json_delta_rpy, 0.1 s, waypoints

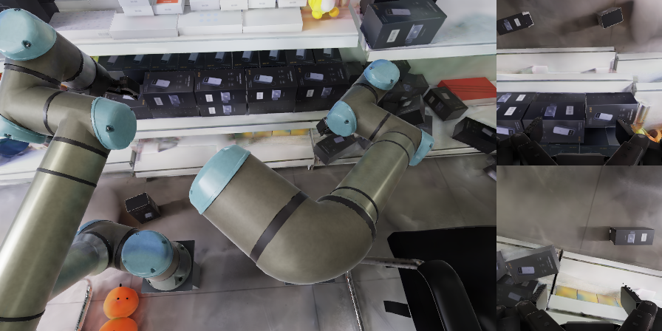R 384 -348 534, 21 7 -97, -25 97 2, 88. L 370 290 749, 46 0 -89, 0 100 0, 88. Camera -156 -36 1267, 49 -2 -87, -5 -100 -1

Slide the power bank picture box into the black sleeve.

{"right": {"position": {"x": -39.0, "y": 12.7, "z": -118.5}, "rotation": {"roll": 1.8, "pitch": 7.2, "yaw": 7.6}}}
